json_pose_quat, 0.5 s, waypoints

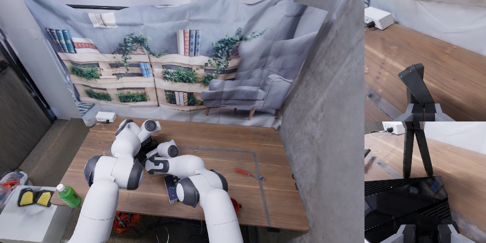R 720 146 42, 53 45 -72, 65 -76 0, 24. L 805 242 114, 49 31 -81, 51 -86 -1, 1. Camera -40 -69 1144, 68 4 -73, 8 -100 1
{"right": {"position": [0.720, 0.146, 0.042], "rotation": [0.131, -0.869, -0.322, -0.352], "gripper": 0.024}, "left": {"position": [0.805, 0.242, 0.114], "rotation": [0.088, -0.918, -0.251, -0.293], "gripper": 0.001}}

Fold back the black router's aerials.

{"right": {"position": [0.719, 0.146, 0.036], "rotation": [0.131, -0.870, -0.323, -0.350], "gripper": 0.025}, "left": {"position": [0.839, 0.272, 0.074], "rotation": [0.086, -0.920, -0.251, -0.290], "gripper": 0.023}}
